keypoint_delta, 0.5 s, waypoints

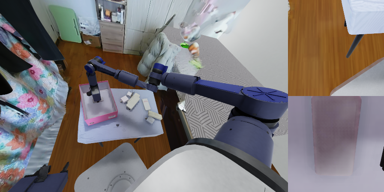R -191 695 411, 0 100 -1, -42 1 91, 67. L -250 629 -16, -6 77 63, 99 -1 10, 82. Base. Head -40 62. Camera 745, 21 80 56, 97 -25 0

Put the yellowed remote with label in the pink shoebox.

R500370500503500496499500505 L500500500500500500500500500 B500500500 E501500
